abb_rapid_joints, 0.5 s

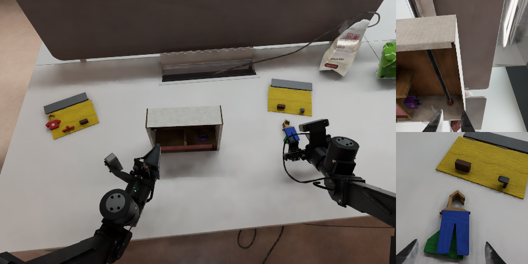R joints -9 119 61 29 -16 -8, 533 -341 45, 86 13 -49, 15 -99 -1, 59. L joints -25 111 45 68 -5 -83, 463 90 157, 93 -37 -1, -2 -8 100, 16. Camera 164 0 748, 51 -3 -86, -6 -100 0
T_ROB_R: MoveAbsJ [-9.3,118.9,61.0,29.4,-15.6,-8.1], vmax, fine, tool0;
T_ROB_R: g_MoveTo 58.7;
T_ROB_L: MoveAbsJ [-24.8,111.3,44.6,67.8,-5.0,-83.1], vmax, fine, tool0;
T_ROB_L: g_MoveTo 15.8;

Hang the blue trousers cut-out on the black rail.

T_ROB_R: MoveAbsJ [-8.3,126.5,66.8,30.7,-14.4,-7.5], vmax, fine, tool0;
T_ROB_R: g_MoveTo 58.9;
T_ROB_L: MoveAbsJ [-33.8,86.3,46.6,32.4,-4.8,-61.7], vmax, fine, tool0;
T_ROB_L: g_MoveTo 29.1;
